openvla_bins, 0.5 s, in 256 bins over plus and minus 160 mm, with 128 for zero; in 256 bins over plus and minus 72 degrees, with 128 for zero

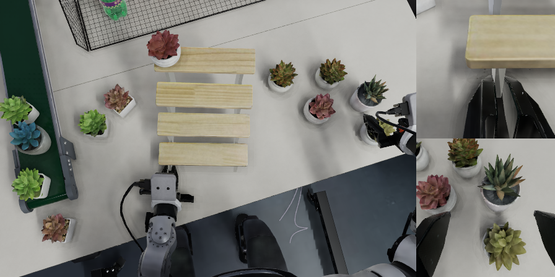R 363 -51 738, -19 -55 81, 97 -22 7, 78. L -86 66 822, 3 -78 62, 100 3 0, 8. Camera 825, 0 -23 -97

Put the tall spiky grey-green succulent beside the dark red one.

130 128 129 127 128 128 243 128 128 128 128 128 128 0
